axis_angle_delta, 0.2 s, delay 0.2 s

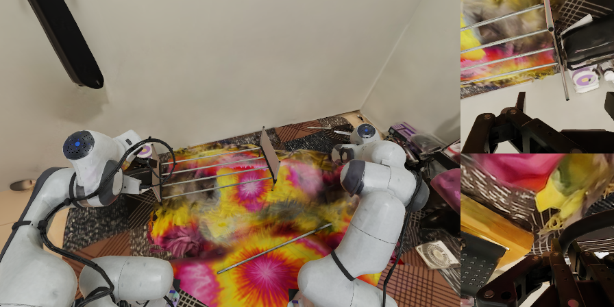R 764 -623 96, 46 -31 -83, 54 84 -1, 14. L 353 364 391, 48 1 -88, 0 100 1, 88. Camera -117 6 1064, 63 4 -77, 7 -100 0

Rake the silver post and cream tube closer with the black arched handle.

right position: 5.8 -3.6 -0.8; rotation: 0.60 -0.79 0.14 1.5; gripper: 0.0
